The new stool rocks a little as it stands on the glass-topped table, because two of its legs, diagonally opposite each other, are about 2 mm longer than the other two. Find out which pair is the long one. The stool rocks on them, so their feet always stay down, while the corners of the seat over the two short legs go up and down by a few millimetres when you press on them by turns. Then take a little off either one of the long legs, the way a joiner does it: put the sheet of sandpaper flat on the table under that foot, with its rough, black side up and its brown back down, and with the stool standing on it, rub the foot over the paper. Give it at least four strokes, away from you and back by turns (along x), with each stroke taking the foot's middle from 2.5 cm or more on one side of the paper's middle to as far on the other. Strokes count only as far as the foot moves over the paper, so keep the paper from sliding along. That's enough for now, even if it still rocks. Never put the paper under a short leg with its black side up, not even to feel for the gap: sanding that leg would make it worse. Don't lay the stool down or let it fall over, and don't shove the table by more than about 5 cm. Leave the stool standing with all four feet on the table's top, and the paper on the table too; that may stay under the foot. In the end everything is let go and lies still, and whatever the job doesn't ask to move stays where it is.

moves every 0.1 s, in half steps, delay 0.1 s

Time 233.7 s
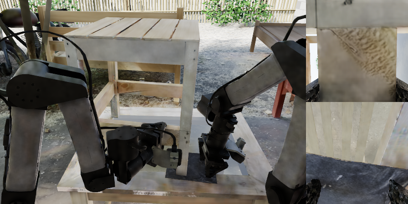C527 R544637395481598501505502400078 L511603396551502586497600499060

R508544491495498493500 L494508458494496503490
R508544491495498493500 L495508465495498504490
R508544491495498493500 L495508468495498504490
R508544491495498493500 L495508468
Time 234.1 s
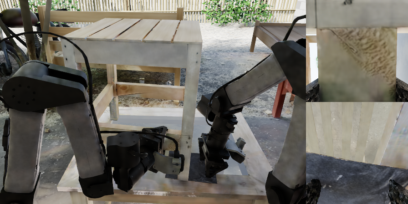C527 R544637395481598501505502400078 L511603391550502587497600499060

R508544491495498493500 L496506466
R508544491495498493500 L498506467
R508544491495498493500 L497506469
R508544491495498493500 L499506474
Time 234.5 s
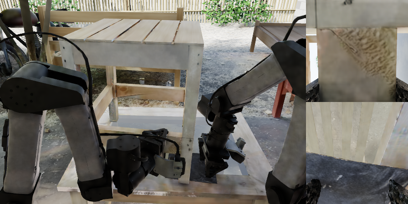C527 R544637395481598501505502400078 L511603388549502587497600499060

R508544491495498493500 L497506480
R508544491495498493500 L496506482
R509544492495498493500 L497506485
R509544492496498491500 L497506485
